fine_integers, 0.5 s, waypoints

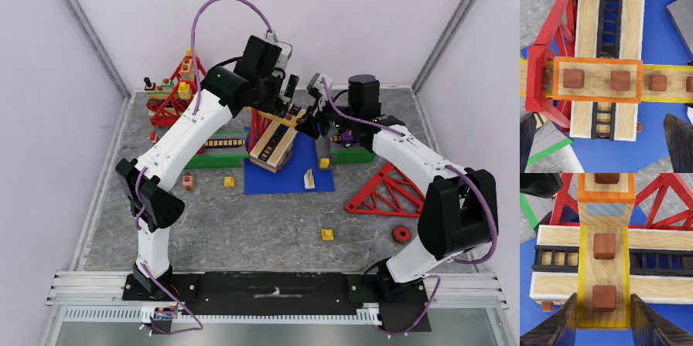R 410 -84 212, 44 82 -35, 88 -48 -1, 31. L 425 -1 280, 69 -32 -65, -44 -90 -3, 79. Camera -110 4 850, 49 3 -87, 1 -100 -3
41022,-8449,21176,-18823,-11161,-12979,3132,42511,-61,27996,26366,-6306,12238,7888

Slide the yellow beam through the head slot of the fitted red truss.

41024,-8453,21184,-18831,-11157,-12992,1738,42915,-314,28385,26003,-6620,12144,7966
